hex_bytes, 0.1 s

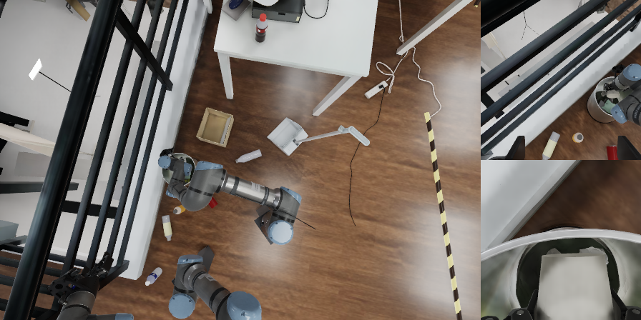R -456 1617 133, -3 100 4, 86 0 51, 64. L -530 862 -288, -28 87 40, 81 0 58, 88. Camera 1837, 0 99 10, 100 0 0

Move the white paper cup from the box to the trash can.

8078067FE800800800ABD800800800800800800000
